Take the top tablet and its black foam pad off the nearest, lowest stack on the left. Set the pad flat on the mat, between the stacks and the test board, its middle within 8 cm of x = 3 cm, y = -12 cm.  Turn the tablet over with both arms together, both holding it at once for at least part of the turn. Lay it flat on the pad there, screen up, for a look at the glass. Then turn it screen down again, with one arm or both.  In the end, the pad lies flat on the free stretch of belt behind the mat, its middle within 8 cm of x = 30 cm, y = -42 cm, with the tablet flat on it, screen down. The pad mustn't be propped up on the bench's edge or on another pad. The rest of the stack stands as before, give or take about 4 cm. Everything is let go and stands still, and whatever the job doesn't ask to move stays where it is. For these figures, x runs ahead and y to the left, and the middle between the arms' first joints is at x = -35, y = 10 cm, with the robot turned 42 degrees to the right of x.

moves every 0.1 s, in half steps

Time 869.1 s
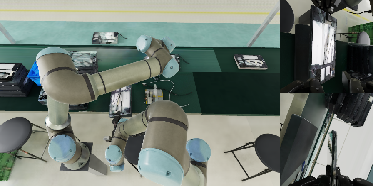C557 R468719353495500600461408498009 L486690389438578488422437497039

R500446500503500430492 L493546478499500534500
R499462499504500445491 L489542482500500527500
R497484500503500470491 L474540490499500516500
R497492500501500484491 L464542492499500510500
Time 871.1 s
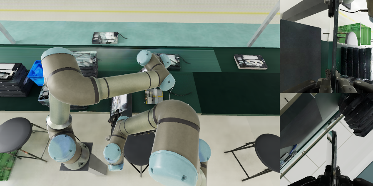C557 R467712353495500600429429497009 L475704386430571488429429497009

R501502499502500459491 L486488501501500460491
R501502499502500440491 L477484498502500440491
R500500500503500430491 L472482499502500432491
R500500500504500423491 L467484498504500423491
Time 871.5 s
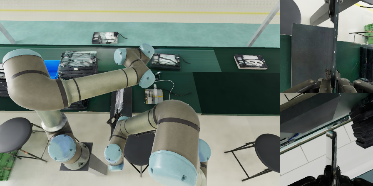C557 R467712353495500600411455496009 L472702386456589489411455496009

R503502500503500422491 L466488496503500422491
R503502500504500420491 L463492496504500420491
R503502500504500420491 L463496496503500422491
R500500500504500420491 L463502496503500422491
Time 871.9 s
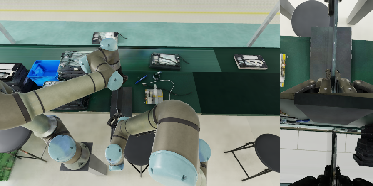C557 R468712353495500600401511495009 L465701386511599492401511495009

R500500500503502422491 L463506496503500422491
R500500500503502422491 L466510496503500422491
R501500501504500423491 L467514495504500423491
R501502501502500435491 L474516496502500435491
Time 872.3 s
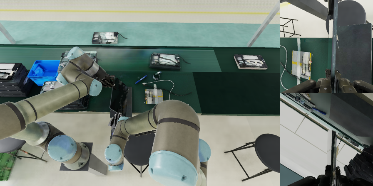C557 R467712353496500600415552496009 L460702385553585494415552496009

R501502501503500446491 L479516497503502446491
R501500501502502464491 L487512496499502465491
R501500501503500476491 L490510496500500476491
R503502500501500490491 L496506496498500490531
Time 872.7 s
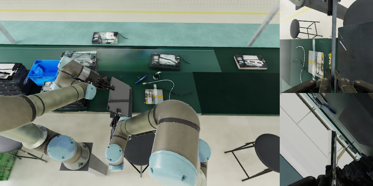C557 R467712353495500600433574497009 L457704385574567495433574497009

L498504496500500497531
L497500497500500500531
L496496499500500500520
L480482498500500500507
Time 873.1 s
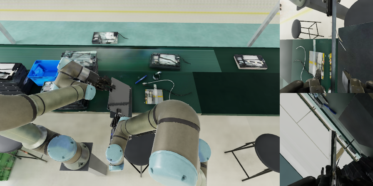C557 R467712353495500600433574497009 L456704385574567494433574497040

L467470498
R501502501500500492491 L442444499
R500504500499500483491 L428430500
R500520500501500460491 L414408506500500506508
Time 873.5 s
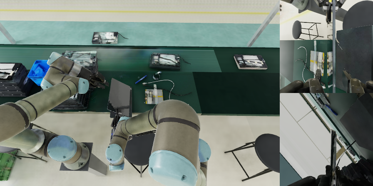C557 R468713353495500600439579497009 L445694385574567494433574497040

R499532499504498445491 L413400513499500513508
R499560499506498425491 L425394524500500521524
R500574500504496418491 L439398532500500527517
R500586500503498428491 L462412536499500531531
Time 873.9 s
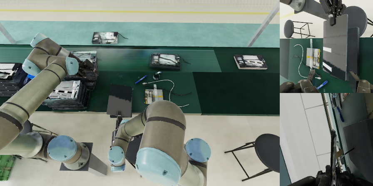C557 R467721353494500600475597499009 L434677388566575494425566496060

R500584500503498446491 L476426535499500531519
R500574500503500470491 L490450529499500526523
R500562500501500484491 L494464524500500518511
R500542500 L496482513499500510508
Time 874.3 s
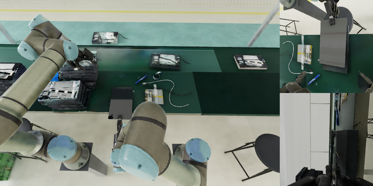C557 R468735353494500600499600500009 L430666394552585494415552496087

R500532500 L499490507
R500520500
R499516499
R497508500
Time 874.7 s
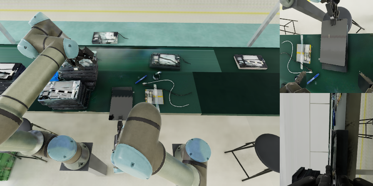C557 R468740353494500600500600500009 L430665395551586493414551496087

hold
R500500500500500500523
R500502500500500500523
R500502500500500500523
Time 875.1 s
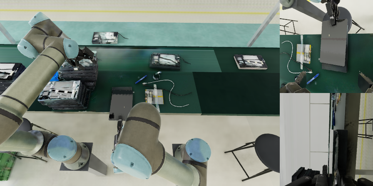C557 R468740353494500600500600500025 L430665395551586493414551496087

R499502499500498500513
R500500500
hold
hold
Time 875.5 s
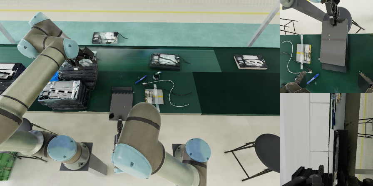C557 R468740353493500600500600500032 L430665395551586493414551496087

hold
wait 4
R499500499500500500468
R499500499500500500468
R500500500500500500469
